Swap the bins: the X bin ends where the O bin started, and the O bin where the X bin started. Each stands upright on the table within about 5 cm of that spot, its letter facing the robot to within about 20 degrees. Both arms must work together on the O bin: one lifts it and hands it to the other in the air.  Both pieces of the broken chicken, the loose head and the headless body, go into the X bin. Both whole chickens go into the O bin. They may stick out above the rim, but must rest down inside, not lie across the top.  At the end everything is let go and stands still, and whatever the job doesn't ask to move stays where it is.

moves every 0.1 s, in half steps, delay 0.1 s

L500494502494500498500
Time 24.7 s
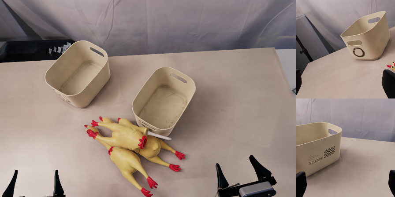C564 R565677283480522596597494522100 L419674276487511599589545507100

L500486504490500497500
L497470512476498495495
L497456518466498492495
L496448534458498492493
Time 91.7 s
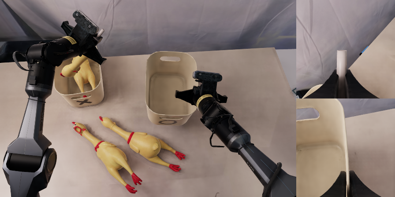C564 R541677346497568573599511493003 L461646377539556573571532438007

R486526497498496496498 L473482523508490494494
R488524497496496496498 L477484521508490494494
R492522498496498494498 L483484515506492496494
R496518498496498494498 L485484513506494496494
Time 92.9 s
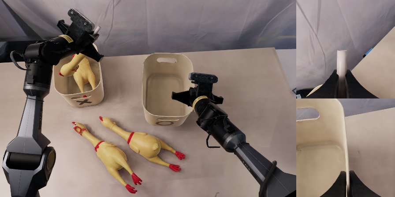C564 R539679346496568573599512494003 L459645379538554575574531441007

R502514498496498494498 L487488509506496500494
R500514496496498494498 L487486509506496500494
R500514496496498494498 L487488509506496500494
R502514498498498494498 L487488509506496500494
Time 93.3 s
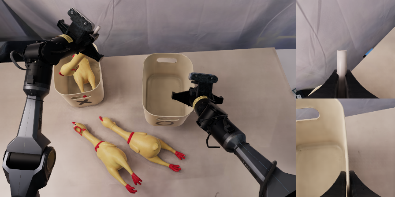C564 R539679346496568573599511494003 L459645379538554575574531441007

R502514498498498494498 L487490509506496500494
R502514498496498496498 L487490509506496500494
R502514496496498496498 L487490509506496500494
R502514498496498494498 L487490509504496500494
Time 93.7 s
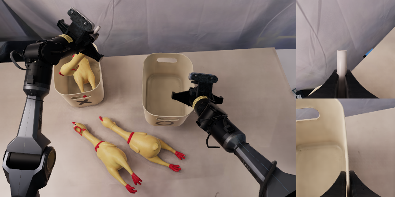C564 R539679346496568573599512494003 L459645379538554575574531441007

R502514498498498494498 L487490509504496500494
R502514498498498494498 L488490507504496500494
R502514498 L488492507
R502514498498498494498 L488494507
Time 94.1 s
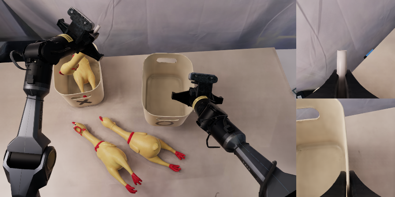C564 R539679346496568573599512494003 L459644380538553576574531441007

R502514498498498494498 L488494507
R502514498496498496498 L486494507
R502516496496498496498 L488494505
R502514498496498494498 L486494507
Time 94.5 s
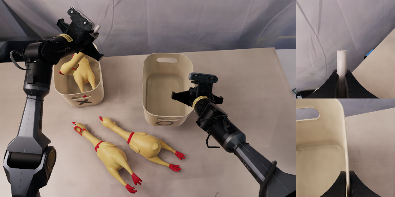C564 R539679346496568573599512494003 L459644380538553576574531441007

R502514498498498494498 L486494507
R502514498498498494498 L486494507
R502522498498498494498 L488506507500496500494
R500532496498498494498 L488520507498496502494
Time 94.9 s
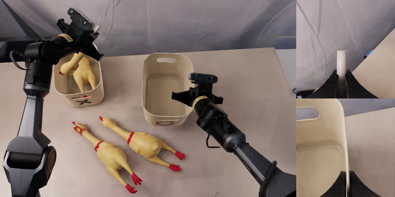C564 R539679346496568573599512494003 L459644380538553576574531441007

R496552494496500494498 L488548507492496502494
R492568492496500496498 L489570509488496503494
R494562494 L489552509492496504494
R494560494 L493550510492496502494
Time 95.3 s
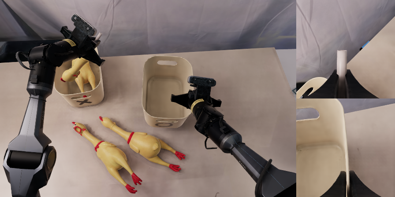C564 R539685345498568573599512492003 L458655379537561570574526438007

R494556494498498494498 L495560512490496503494
R496552494498498494498 L495562512490496503494
R500550494498498494498 L495574514488496503494
R502546494498498494498 L497580512488496503494
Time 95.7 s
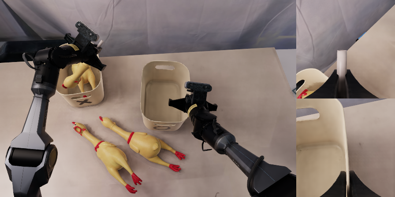C564 R537691345497568573599512493003 L458664379536566566574523437007

R504540496496498494498 L497564512490496503494
R504534496496498494498 L497562512492496504494
R504530494496498494498 L495560512494496502494
R506526494498500492498 L495552512
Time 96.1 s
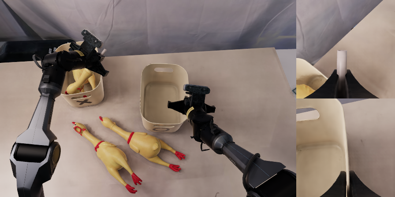C564 R537695345496568573599513494003 L458676379535572560574519435007

R508522494498500492498 L495546512
R508518494498500492533 L497532512
R508516494496500492533 L497518512506498500494
R510516495496500492522 L497504512508498500494
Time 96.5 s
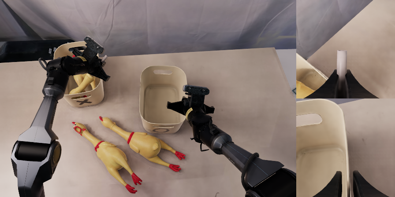C564 R536696345495568573599514493031 L458685379534574559575517436007

R510516495497498490500 L499498510506498500494
R510516495499498490500 L499494510506498500520
R510516497499498488500 L499490510506498500520
R510516497499498490500 L499492510506498500513
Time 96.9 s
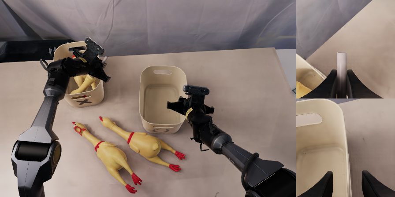C564 R536695345495568573599515493034 L458686379534573559575517436024

R512516495497498490500 L497492510
R512516495497498488500 L497492510
R512516495497498488500 L498492508
R513502487499500488500 L492482500
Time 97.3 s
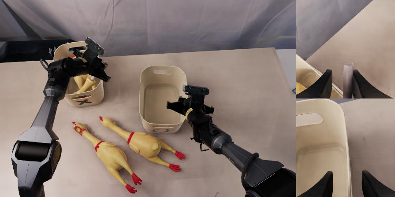C564 R536696345495568573599515493034 L458686379534573559575518436024

R513486479499500490500 L489470489
R506458460497498488500 L478440471
R503440442495496484500 L468414454506498500500
R485448437491490479500 L455416449506496500500
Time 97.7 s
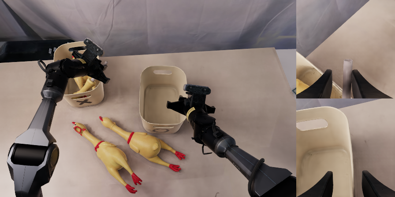C564 R535689342493567574599516494034 L457682375534573559574518435024

R469460442489486477500 L445428451504492498500
R459474446489484477500 L442446455502490498500
R451486445487480475510 L436462456500488498506
R449496447485478475510 L432470456500486498506
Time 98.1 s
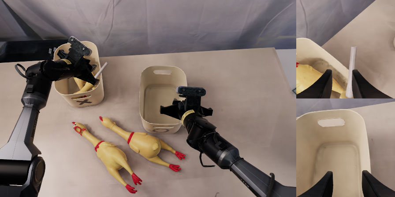C564 R526677333491569571599510502039 L449670366532572561577518439027

R445500447485476475505 L428472458500484498500
R466506460487484477500 L446476471502486498500
R466516460485482477514 L444476471502486498507
R460524456483478475514 L438474467502484496507
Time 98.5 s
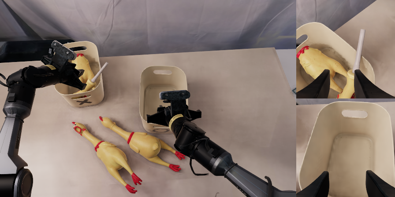C564 R516674326487573567599506513051 L440666359529573563581516444033

R451530449481474473506 L428472462502482496500
R447542447479472473514 L422470460504480496507
R451548447477472473513 L422470456502480496507
R455552449477472473506 L424470456502482496500
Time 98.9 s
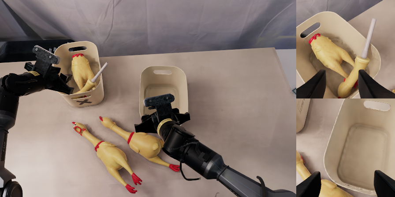C564 R504674318482579559596502527069 L428662352524572566587514453042

R457554450477470475513 L424470456502482496506
R457556452479470475513 L424472454502482496506
R457556452479470477507 L426474454500482496500
R455558451477468477513 L426474454500482496500
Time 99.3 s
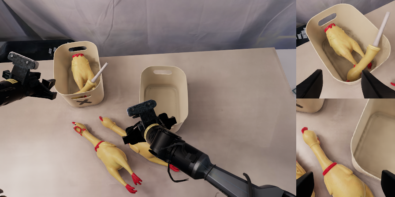C564 R494678311478585548591500542082 L416658345519571568592512462048

R451558449477466477512 L426474454500482496500
R456556454479468477505 L434476458500484498500
R454560453477468477506 L448482467500488498500
R453562451477466475506 L459486474500492498500
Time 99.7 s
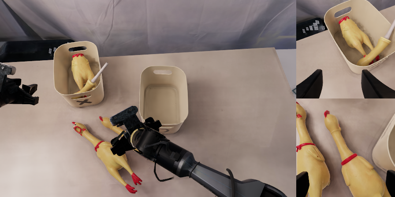C564 R484682305475590536583501556096 L406654338514571569595510470048

R460560456479468477500 L469490480500494498500
R468558458481470477500 L481492489
R476556463483474479500 L490494495
R482552469485478481500 L494496498
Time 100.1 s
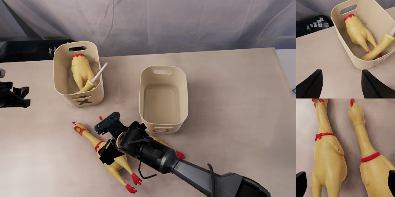C564 R475687300475594524574503567099 L403653336514571569596509472048

R490550471487480481500 L494494498
R495546476489482483500 L494494500
R499542478491486483500 L494496500
R501540480493488484500 L494496500
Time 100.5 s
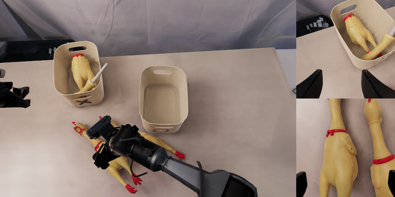C564 R471689297475595518570505572099 L403653336514571569596509472048

R503540480493488484500 L494496500
R503540480493486484500 L494496500
R503540480493486484500 L494496500
R507540482493488484500 L494496500
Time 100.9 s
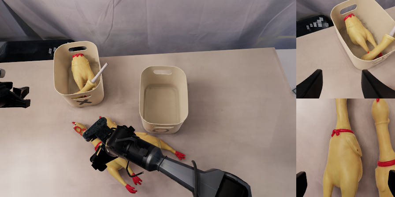C564 R469691296475595516567505574099 L403653336514571569596509472048

R511536485493490484500 L496496500
R515534487495492486500 L496496500
R517532489495494486500
R517532489495494486500
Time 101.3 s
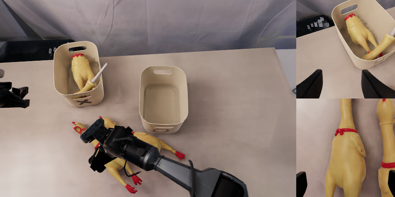C564 R468692295476596514565505576099 L402653335513571569596509473048

R519532489497494486500
R519532489497494486500
R519532489497494486500
R517532489495494486500
R517532489495494486500
R519532489497494486500
R519532489497494486500
R519532489497494486500
R519532489495494486500
R519532489495496486500
R519532489497494486500
R519532491497494486500
R519532489497496486500
R519532489495496486500
R519532489495496486500
R519532489497494486500
R519532491497496486500
R519532491497496486500
R519532491495496486500
R519532489495496486500
R519532489497496486500
R517540491495496486500
R517550491493496484500
R515576491491496477500
R512596493489496473500
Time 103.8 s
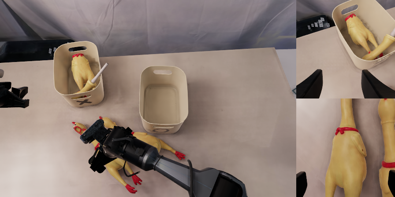C564 R467694295477597513565505576099 L402653335513571570596509473048

R510612493487496473500
R512618493487494473500
R515592491489494477500
R512584493493496482500
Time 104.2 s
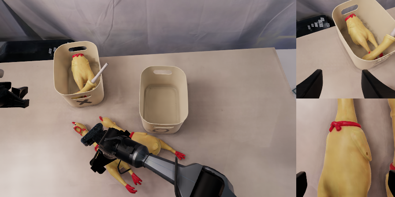C564 R467707295485598509565503576099 L402653335513571570596509473048

R510582495495494486500
R508582494497494488500
R508578492497494490500
R513566491497494490500
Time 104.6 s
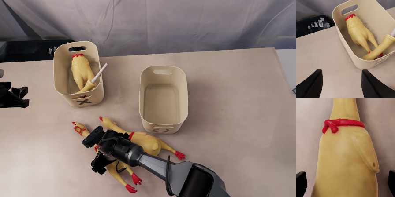C564 R466716296487599508566503575099 L402653335513571570596509473048

R517556489497494488500
R521546487495494488460
R523540485495494488460
R523536487497494488460
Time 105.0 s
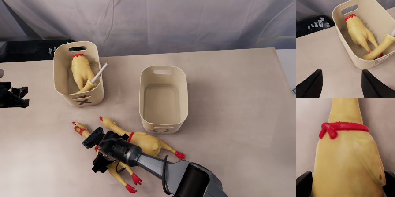C564 R465719296486599508566503575077 L402653335513571570596509473048

R523534487497494486460
R523534487497494486460
R523534487497494486460
R523534487497494486460
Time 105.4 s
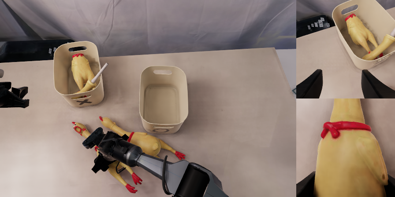C564 R465720296486599507566503575069 L402653335513571570596509473048

R525518487497494486490
R525502487497494488490
R530462496500498492490
R536426502504502496490
R549396521514510503490
R558384539523518511490
R565386558527524516490
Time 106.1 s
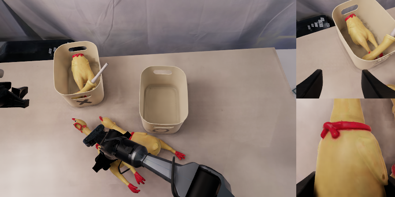C564 R470705298484598513568501573069 L402653335513571570596509473048

R562392570529528520490
R560400579531530520490
R559404585531530520490
R563414594529530518490
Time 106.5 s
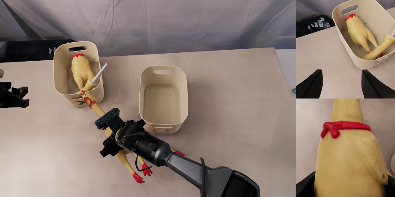C564 R477689308477593530578500562069 L402653335513571570596509473048

R565418600529530518490
R561436593525528513490
R554448583521524511490
R550456575520522509490
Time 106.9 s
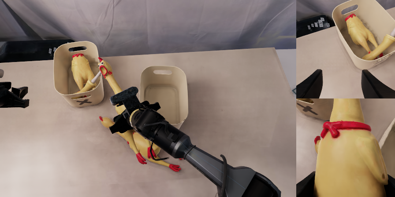C564 R487675325474584548589501546069 L402653335513571570596509473048

R533468550514514507490
R533466552516514509490
R537462560518514509490
R546458573519518511490
